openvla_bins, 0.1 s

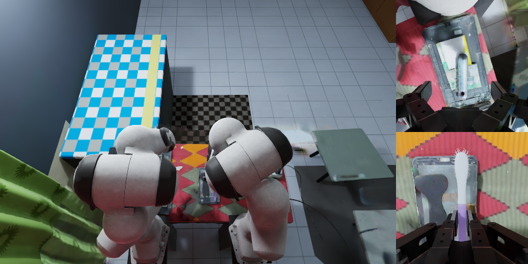R 84 249 1126, -1 49 87, 100 0 1, 13. L -181 259 1068, -1 49 87, -93 -32 17, 85. Camera 1156, 1 -49 -87

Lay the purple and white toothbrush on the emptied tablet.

127 129 129 128 128 128 1 128 128 128 128 128 128 254
